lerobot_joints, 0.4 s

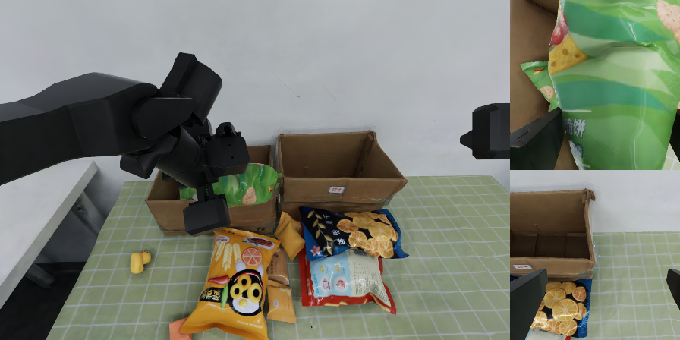R joints 0 71 73 -45 1 0, 351 -303 364, 74 -2 -67, -1 -100 1, 86. L joints -26 96 82 -48 -2 54, 376 125 253, 44 -17 -88, -89 -22 -41, 63. Camera 77 47 570, 73 1 -68, -1 -100 -2
{"right_j1.pos": -0.4, "right_j2.pos": 70.7, "right_j3.pos": 73.1, "right_j4.pos": -44.9, "right_j5.pos": 0.7, "right_j6.pos": 0.0, "right_grip.pos": 99, "left_j1.pos": -25.9, "left_j2.pos": 96.3, "left_j3.pos": 82.2, "left_j4.pos": -47.7, "left_j5.pos": -2.4, "left_j6.pos": 54.0, "left_grip.pos": 73}

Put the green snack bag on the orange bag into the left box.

{"right_j1.pos": -0.4, "right_j2.pos": 70.7, "right_j3.pos": 73.1, "right_j4.pos": -44.9, "right_j5.pos": 0.7, "right_j6.pos": 0.0, "right_grip.pos": 99, "left_j1.pos": -21.8, "left_j2.pos": 111.5, "left_j3.pos": 105.6, "left_j4.pos": -58.0, "left_j5.pos": 3.7, "left_j6.pos": 36.0, "left_grip.pos": 70}
